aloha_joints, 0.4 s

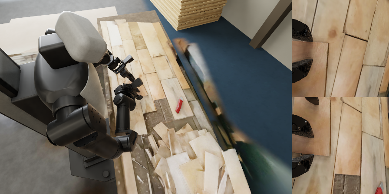R joints -21 -10 71 -99 -72 15 -69, 340 137 34, 57 22 -79, 10 -98 -20, 41. L joints 21 13 17 -131 33 76 5, 346 291 30, 55 -12 -83, 2 -99 15, 41. Camera 145 -460 970, 20 50 -84, 93 -37 0
[0.364, 0.221, 0.303, -2.285, 0.584, 1.322, 0.084, 0.44, -0.359, -0.174, 1.234, -1.723, -1.253, 0.263, -1.197, 0.44]

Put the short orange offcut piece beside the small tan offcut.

[0.224, 0.162, 0.097, -2.227, 0.669, 1.344, 0.322, 0.43, -0.344, -0.391, 1.155, -1.876, -1.324, 0.263, -1.155, 0.43]
